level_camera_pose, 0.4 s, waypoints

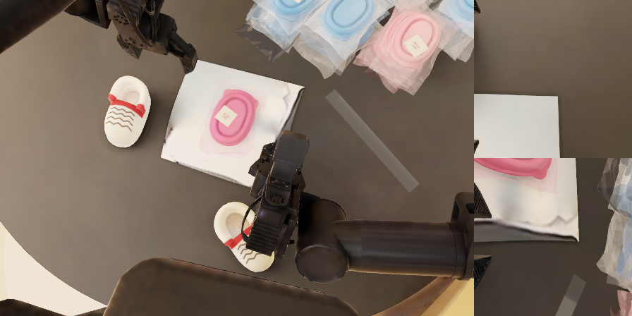R 98 762 163, 20 77 61, 95 0 -32, 35. L -156 732 349, 0 100 0, 95 0 -31, 103. Camera 824, 0 98 19, 100 0 0
R524691291520577561595500468035 L461683337500600500595500469103

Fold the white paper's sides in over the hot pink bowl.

R525693291521577561595500468034 L464688336500600500595500469069
